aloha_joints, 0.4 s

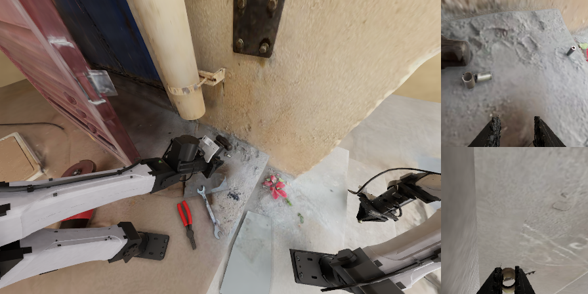R joints -53 144 88 -56 9 -36, 179 -592 175, -35 20 -91, -28 -95 -11, 12. L joints -35 84 41 6 12 2, 304 53 399, 50 -62 -61, -72 -68 10, 26. Camera 55 1 849, 58 10 -81, 10 -99 -5
[-0.612, 1.471, 0.708, 0.097, 0.212, 0.037, 0.27, -0.919, 2.508, 1.537, -0.981, 0.150, -0.635, 0.12]

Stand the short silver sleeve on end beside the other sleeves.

[-0.162, 1.081, 0.590, -0.397, 0.486, 0.247, 0.35, -0.777, 1.834, 0.954, -0.762, -0.078, -0.574, 0.09]
